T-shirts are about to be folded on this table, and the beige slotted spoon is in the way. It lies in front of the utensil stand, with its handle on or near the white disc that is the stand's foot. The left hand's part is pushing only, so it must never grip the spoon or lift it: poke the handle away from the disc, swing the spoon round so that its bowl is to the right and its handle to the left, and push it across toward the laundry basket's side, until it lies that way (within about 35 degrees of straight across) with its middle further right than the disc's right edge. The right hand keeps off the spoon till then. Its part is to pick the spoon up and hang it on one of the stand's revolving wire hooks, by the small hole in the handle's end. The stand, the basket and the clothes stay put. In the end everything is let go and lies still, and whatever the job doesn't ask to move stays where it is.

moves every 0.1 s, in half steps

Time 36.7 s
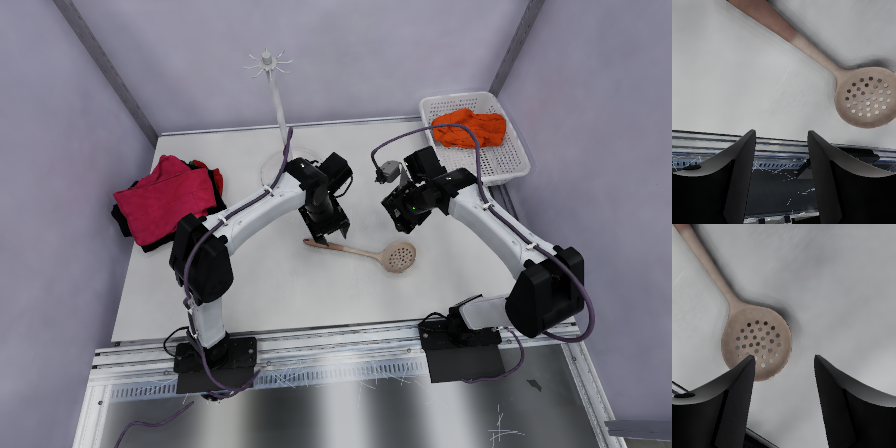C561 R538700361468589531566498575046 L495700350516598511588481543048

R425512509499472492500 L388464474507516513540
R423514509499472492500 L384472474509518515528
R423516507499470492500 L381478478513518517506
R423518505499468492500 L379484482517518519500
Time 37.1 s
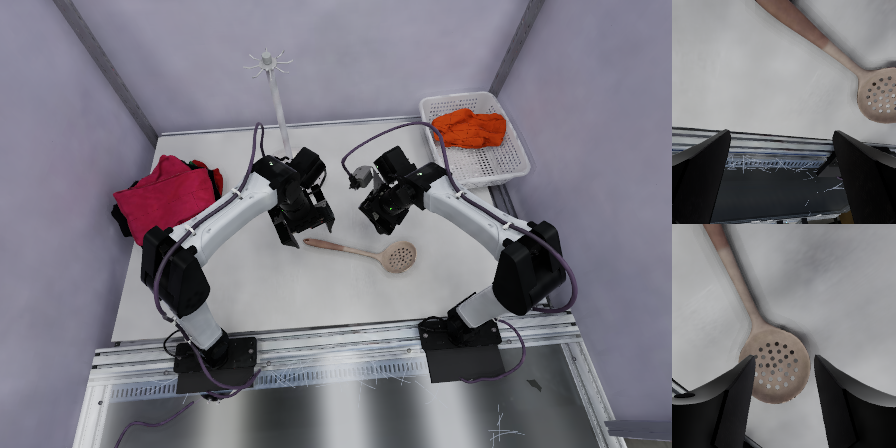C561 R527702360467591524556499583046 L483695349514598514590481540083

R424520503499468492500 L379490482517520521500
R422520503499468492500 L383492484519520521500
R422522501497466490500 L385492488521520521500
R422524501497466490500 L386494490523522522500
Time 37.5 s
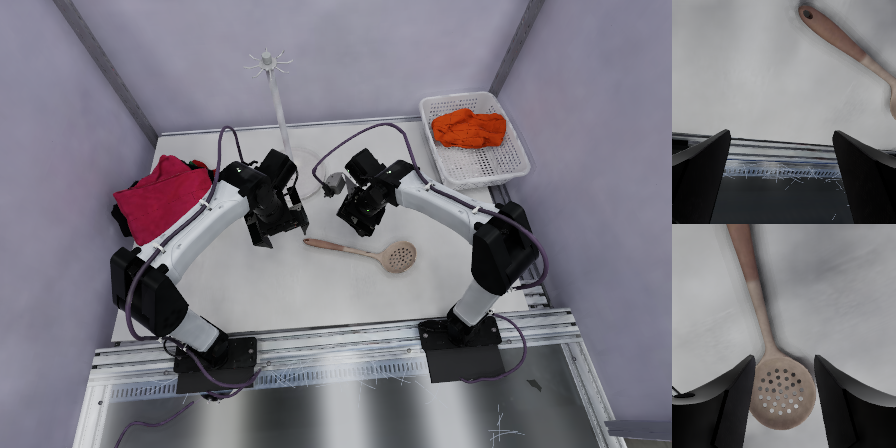C561 R512707361467593515540499592046 L465693347509597522593484533083

R428532497497470490500 L386494492523522522500
R438540492495474490500 L388494494523522522500
R443544490495478492500 L388494496523522522500
R448546492496484494500 L390496496523522522500
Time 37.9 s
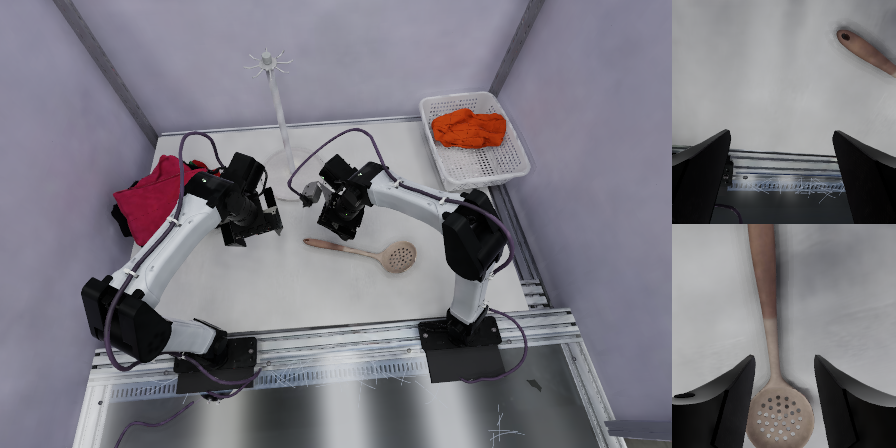C561 R502712360469595509529500596046 L452691347505595531595486527083

R452548495498488496500 L392496497523522522500
R454548497500490498500 L394496495523522522500
R456546501502492500500 L396496497523524522500
R456544505 L396498497521524521500
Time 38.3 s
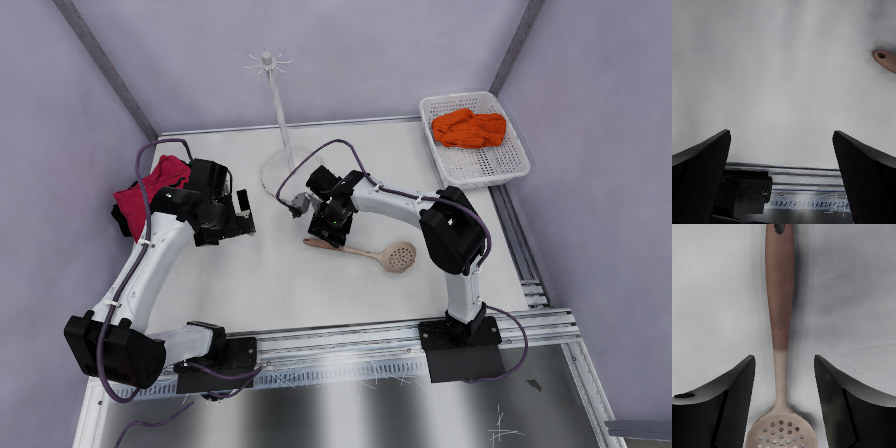C561 R495721359471596505523502597046 L433689347500591542597490522083

R460540505 L406500497519524519500
R470528506 L436502498513524515500
R479514507 L452504497511524513500
R487502507 L462504499511522511500
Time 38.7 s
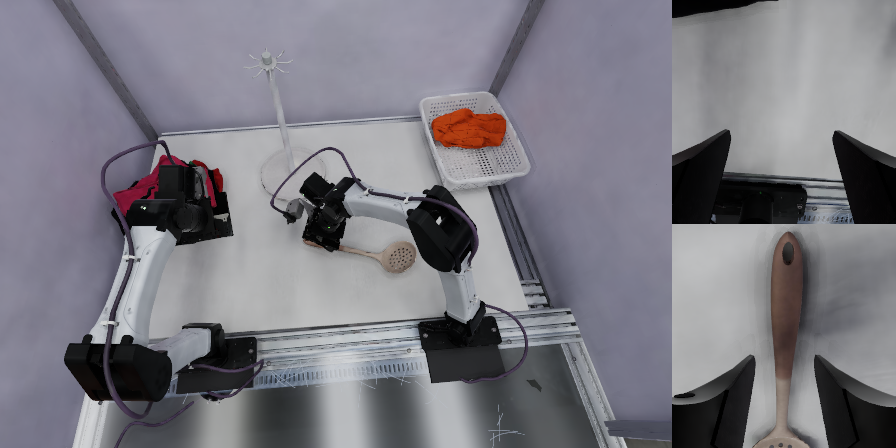C561 R492726359470595505521501598046 L422688347496588548599496516083

R491498507 L460506497511518509500
R496498506 L464504498509516509500
R496500504 L472502498510516507500
R498500504 L480504499508516507500
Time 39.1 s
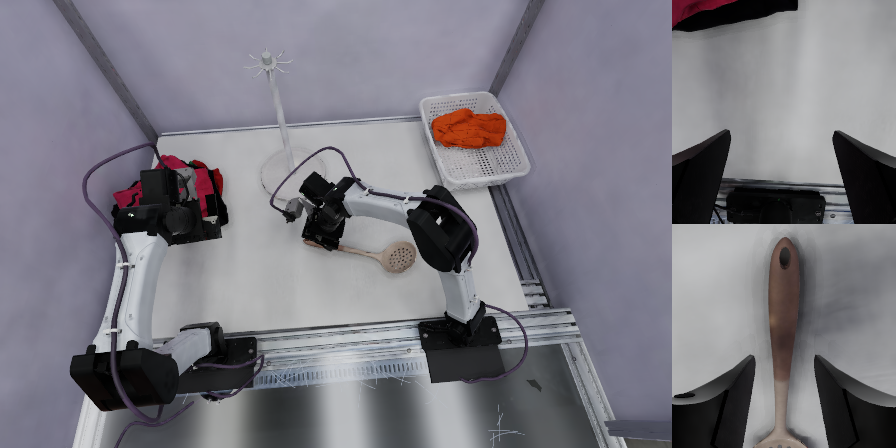C561 R491726359470595506521501598046 L416687347495586551599498513083

L484506499506514506500
L486506497506514506500
L484506499506512504500
L484508497506510504500
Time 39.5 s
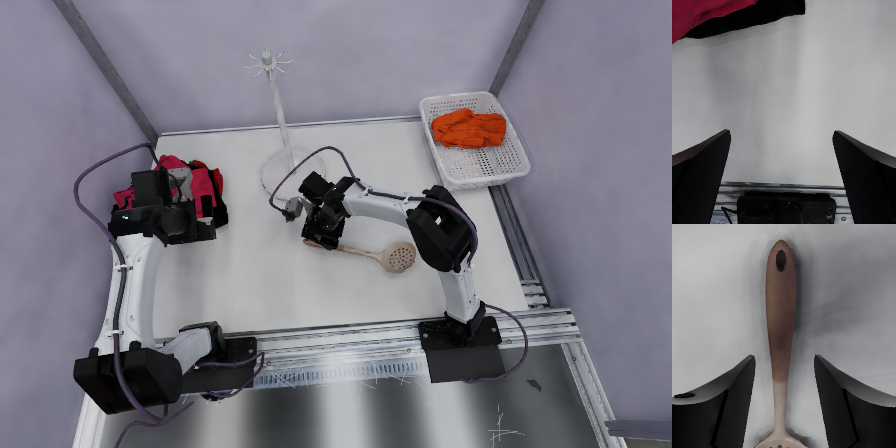C561 R491726360470595507522500598046 L413687347495585553599499511083

L490508497506510504500
L498508498504510504500
L502508498504510502500
L502508498504508502500
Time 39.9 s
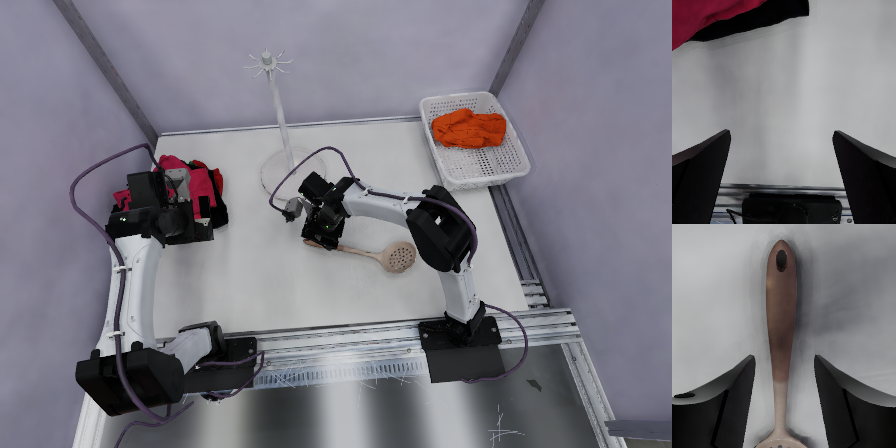C561 R491726360470595507522500598046 L412687347495584554600499509083

L502508498504506502500
L502508498504506502500
L502506498
hold
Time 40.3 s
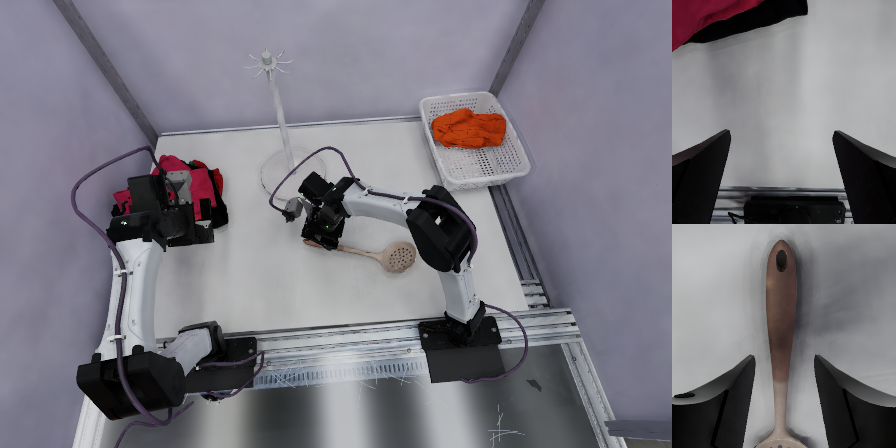C561 R491726360470595507522500598046 L412688347496583555600500507083

hold
hold
hold
hold
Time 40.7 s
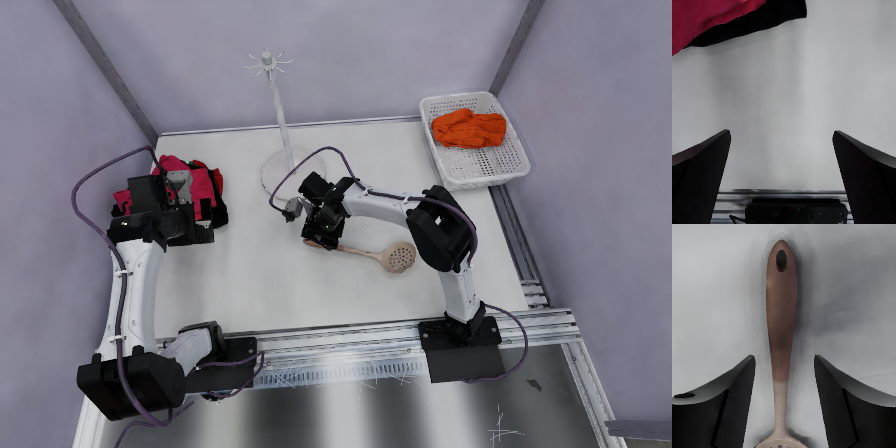C561 R491726360470595507522500598046 L412688347496583556600500506083

hold
R496504500
R492508499498502500500
R490510499
R488514501
R486514501
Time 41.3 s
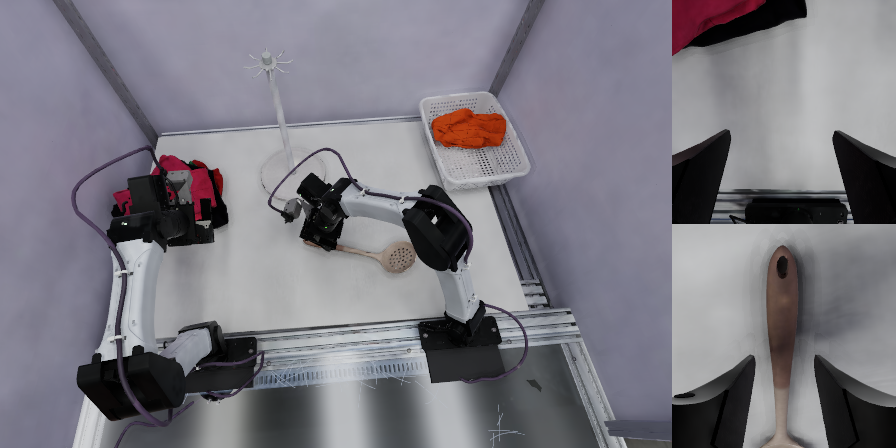C561 R490728360471596506522501597046 L412688347496583556600500506083

R488510501
R488512501
R492512501
R494510502
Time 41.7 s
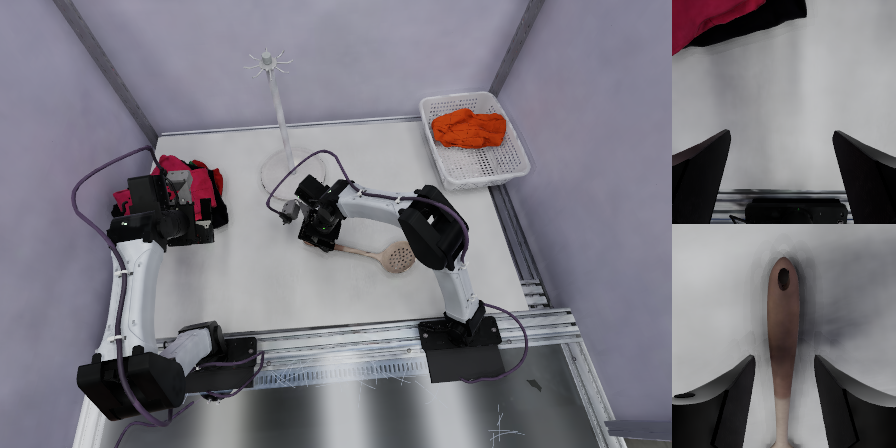C561 R488729360471595506522501597046 L412688347496583556600500506083

R496514502
R498518500
R500516498
R502520496
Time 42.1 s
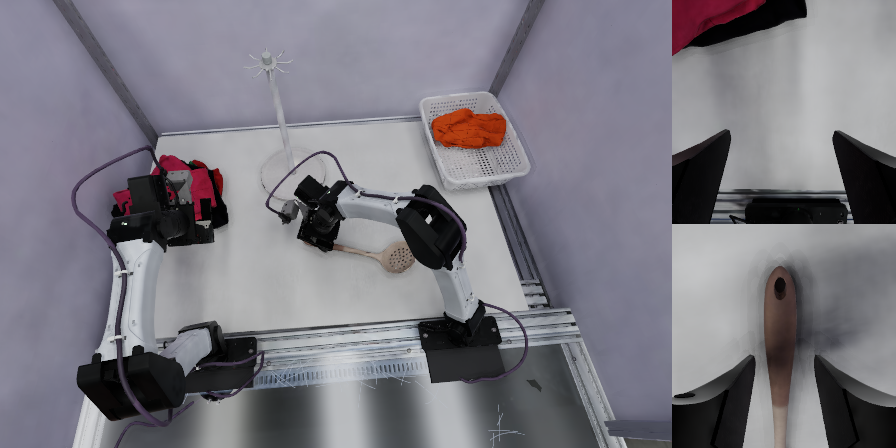C561 R488730360470595507522500597046 L412688347496583556600500506083

R504524494
R506524494
R509528491
R511530491
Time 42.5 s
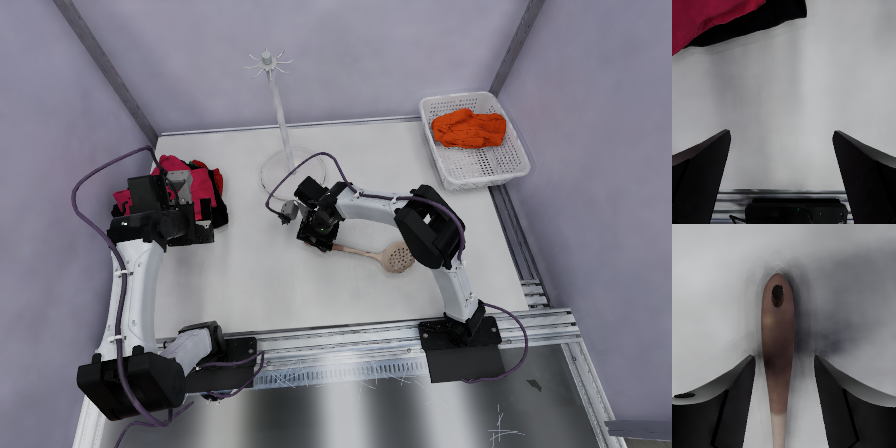C561 R487732361469595507522500597046 L412688347496583556600500506083

R511526491
R511528491
R500500500500500500500
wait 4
R500498500
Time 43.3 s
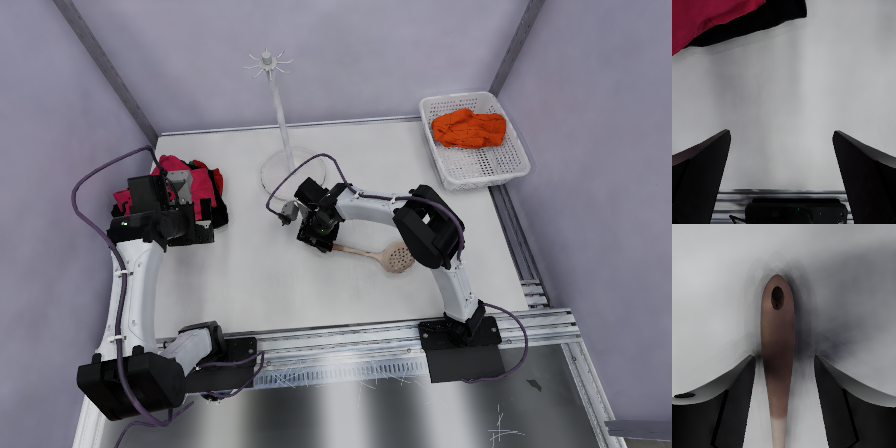C561 R487733361469595507523500597046 L412688347496583556600500506083

R500498500500500500460
R500498500500500500460
R500500500500500500466
R502500498500500500478
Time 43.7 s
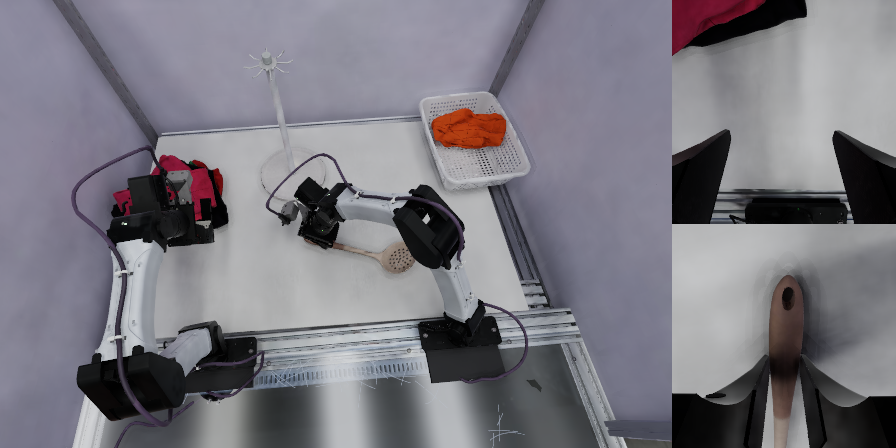C561 R487732361469595507523500597023 L412688347496583556600500506083

R502500498500500500478
R502500498500500500478
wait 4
R502484502
R502468504
R501428518505502510490
R500390532511506521490
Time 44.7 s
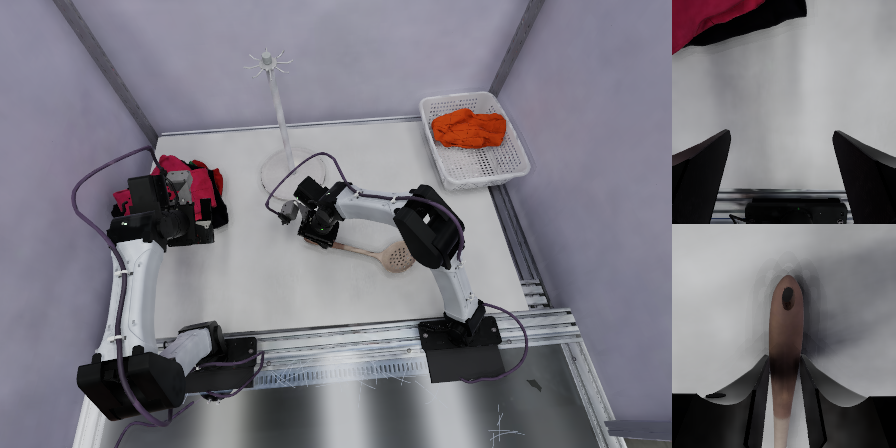C561 R487731361469595507523500597023 L412688347496583556600500506083

R499354548518508535490
R498326560523510548490
R499360550519508539490
R497368550521508542490
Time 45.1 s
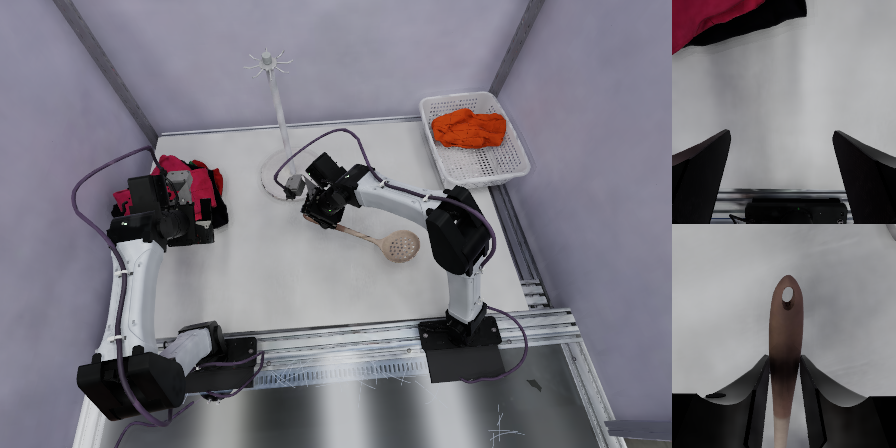C561 R487711368454587518528495596023 L412688347496583556600500506083

R493380546519506543490
R492370552521508550490
R496352562524510556490
R494344564528512558490
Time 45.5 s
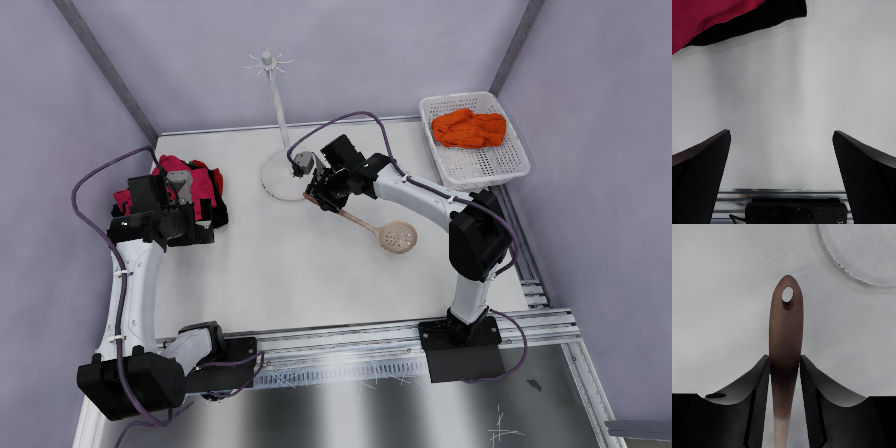C561 R487696376440575528534493594023 L412688347496583556600500506083

R490348561530510560490
R488358557530508560490
R490364557528508560490
R492364560530508560490
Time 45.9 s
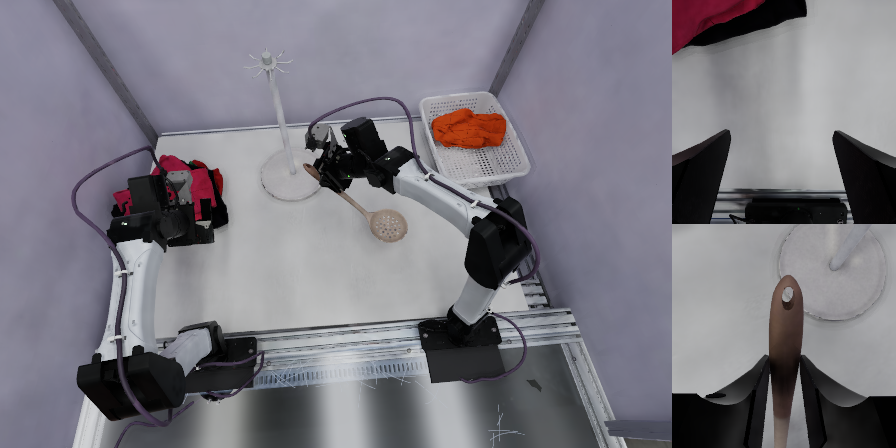C561 R487681384427556539542492590023 L412688347496583556600500506083

R492358560532510562490
R492356560536510563490
R492352558538510565490
R494348558540510565490
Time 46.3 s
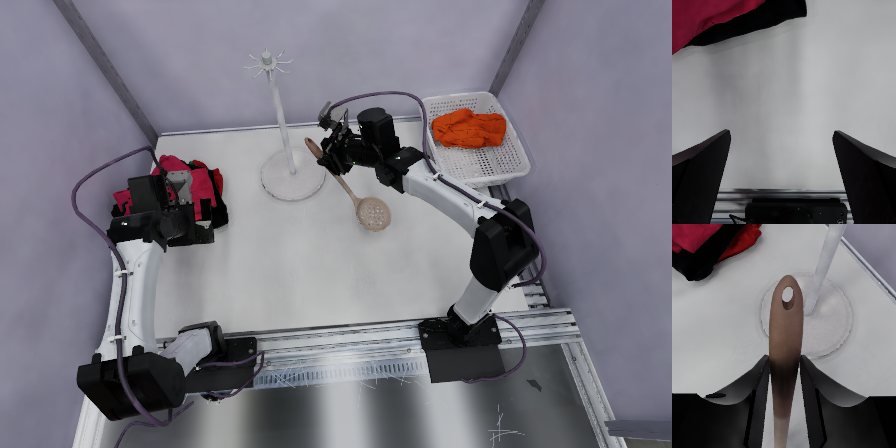C561 R486670393420534549550494586023 L412688347496583556600500506083

R498344556540510565490
R502338554542510565490
R504338554542510565490
R490354555536508557490
